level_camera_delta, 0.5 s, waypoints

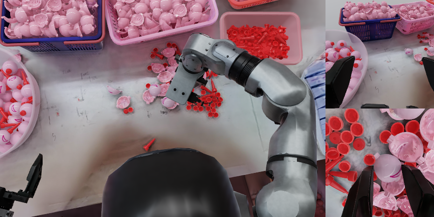R 62 705 187, -6 99 -12, -88 1 48, 30. L -273 536 0, 22 28 94, 98 -2 -22, 82. Camera 725, 0 99 16, 100 0 0

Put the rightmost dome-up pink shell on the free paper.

R501466503500501500479 L500500500
